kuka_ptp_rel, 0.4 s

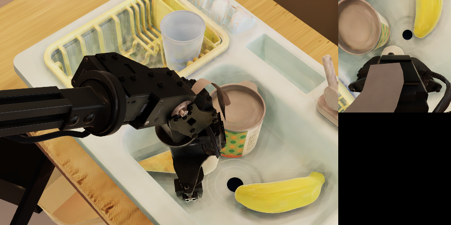R joints 2 -7 40 4 44 30, 266 15 19, 19 4 -98, -51 -85 -14, 51. Camera 73 -207 528, 35 46 -82, 79 -61 0

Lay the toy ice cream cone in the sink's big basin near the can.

PTP_REL {A1 0.54, A2 -4.36, A3 0.13, A4 -0.41, A5 4.30, A6 0.84}
GRIP(52.0)
